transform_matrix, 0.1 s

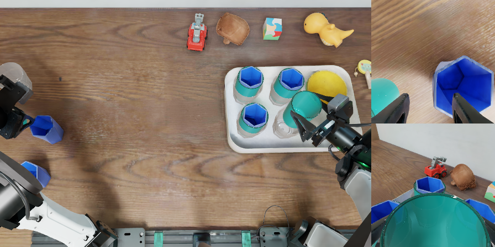R 322 -253 191, 76 63 -16, 64 -77 2, 72. L 318 473 120, 33 -25 -91, -54 -84 3, 38. Camera 35 51 906, 32 -1 -95, -1 -100 1
right matrix: 0.112 0.639 0.761 0.322 0.124 -0.769 0.627 -0.253 0.986 0.024 -0.165 0.191; gripper: 0.072
left matrix: 0.770 -0.545 0.332 0.318 -0.486 -0.838 -0.248 0.473 0.414 0.029 -0.910 0.120; gripper: 0.038

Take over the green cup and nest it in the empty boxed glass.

right matrix: 0.147 0.639 0.755 0.323 0.106 -0.769 0.630 -0.251 0.984 -0.012 -0.180 0.157; gripper: 0.060
left matrix: 0.775 -0.544 0.321 0.318 -0.480 -0.838 -0.261 0.468 0.411 0.048 -0.910 0.102
